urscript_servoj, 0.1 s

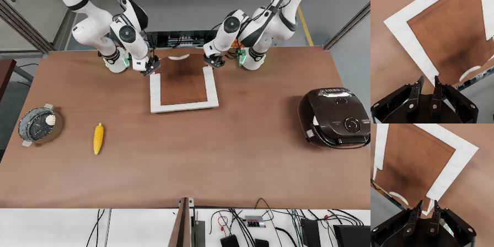R joints 42 -19 8 -147 19 120 2, 204 -195 222, -25 9 -96, 58 -78 -22, 36. L joints -42 -22 -16 -152 -24 126 -15, 166 177 212, -21 -10 -97, -43 -89 18, 36. Camera 853 20 1052, -33 -1 -94, 0 100 -1
servoj([0.7372, -0.3350, 0.1340, -2.5587, 0.3337, 2.0937, 0.0269]) # right
rq_move(153) # right
servoj([-0.7289, -0.3899, -0.2866, -2.6543, -0.4127, 2.2074, -0.2624]) # left
rq_move(154) # left

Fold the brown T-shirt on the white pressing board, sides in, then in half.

servoj([0.7521, -0.5341, 0.2393, -2.7174, 0.3289, 2.1439, 0.2691]) # right
servoj([-0.7642, -0.5369, -0.3951, -2.7298, -0.4402, 2.2248, -0.5120]) # left
rq_move(153) # left
